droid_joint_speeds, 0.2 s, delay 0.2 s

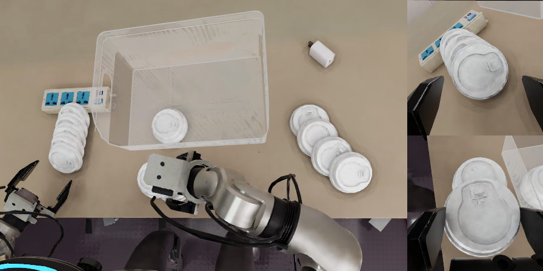R joints -53 -53 38 -35 56 62 28, 219 5 103, 7 70 -72, 99 -10 -1, 70. L joints 23 36 30 -3 -14 -17 -45, 213 305 61, 90 -26 -34, -40 -79 -46, 81. Camera 155 -194 705, 24 24 -94, 11 -97 -22

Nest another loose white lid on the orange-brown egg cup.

[-0.14, 0.32, 0.08, 0.13, 0.03, 0.19, -0.20, 0.20, 0.01, 0.01, -0.01, -0.01, 0.03, -0.01, 0.02, 0.00]
